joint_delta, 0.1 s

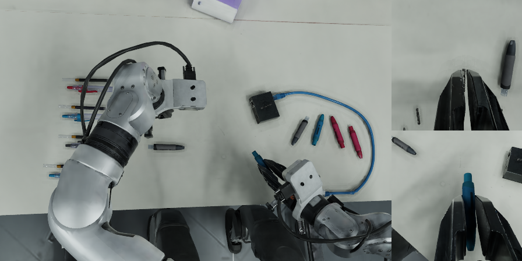R joints -24 -43 44 -54 72 48 -51, 210 -3 64, 65 52 -55, 63 -78 0, 10. L joints -68 67 -64 12 -20 24 -70, 305 181 43, 1 -32 -95, -100 -8 2, 4. Camera 133 212 701, 21 -13 -97, 3 -99 14

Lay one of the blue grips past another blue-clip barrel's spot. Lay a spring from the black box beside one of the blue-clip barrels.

R355588571606490565636490 L536529513680509272441496
